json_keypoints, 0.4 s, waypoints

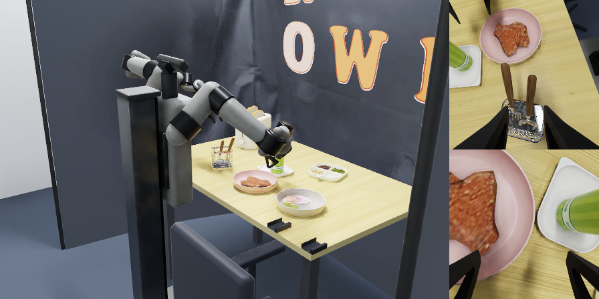R 508 -42 106, 6 48 -88, 93 29 22, 80. L 396 234 248, -2 -67 -74, -98 16 -12, 33. Base. Camera -733 -1448 843, 54 77 -34, 82 -57 0
{"right": {"points": [500.6, -99.4, 211.4, 461.4, -56.5, 95.1, 554.8, -27.6, 117.5]}, "left": {"points": [398.5, 314.4, 337.1, 370.0, 238.2, 245.0, 421.7, 229.8, 251.1]}, "base": [0.0, 0.0, 0.000]}

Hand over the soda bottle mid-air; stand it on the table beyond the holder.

{"right": {"points": [507.8, -115.7, 204.5, 471.6, -42.5, 102.9, 570.1, -32.4, 125.9]}, "left": {"points": [398.6, 314.3, 337.0, 369.4, 238.2, 244.9, 422.4, 229.6, 251.2]}}
